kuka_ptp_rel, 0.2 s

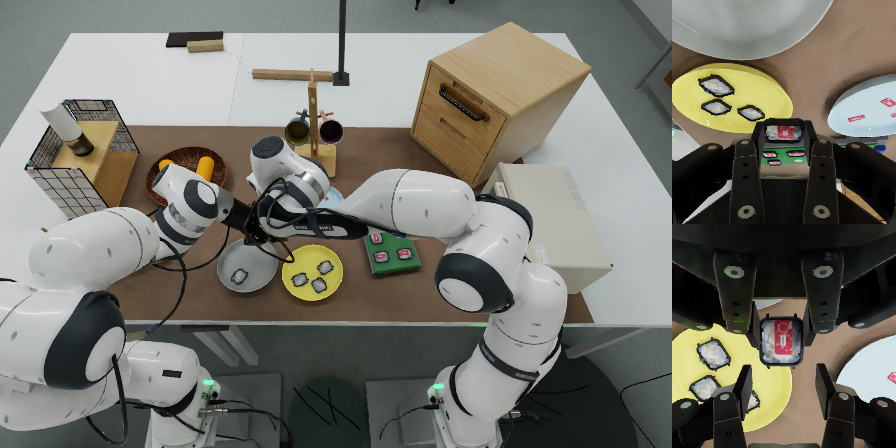R joints 34 18 18 -100 -9 118 -33, 394 118 132, 0 0 -100, 100 2 0, 53. L joints -8 -16 -11 -151 -59 129 -66, 392 153 117, 1 -65 -76, 100 2 -1, 37. Camera -156 -12 1037, 53 -2 -85, -1 -100 2

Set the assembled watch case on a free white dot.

R: PTP_REL {A1 0.03, A2 0.30, A3 -0.03, A4 -0.30, A5 -0.14, A6 0.54, A7 0.09}
R: GRIP(52.3)
L: GRIP(0.0)
